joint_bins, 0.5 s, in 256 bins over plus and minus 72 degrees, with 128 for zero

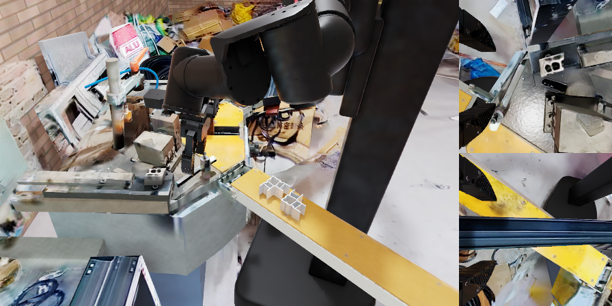R joints -77 -97 101 -61 -21 -49 78, 227 -613 144, -6 32 -94, 99 12 -2, 95. L joints 108 81 90 -129 140 43 55, 261 357 108, 11 -2 -99, 13 -99 4, 83. Camera -61 952 643, 28 -75 -60, -94 -35 1

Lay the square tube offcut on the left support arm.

128 128 128 128 128 128 128 230 124 149 132 160 152 131 146 203
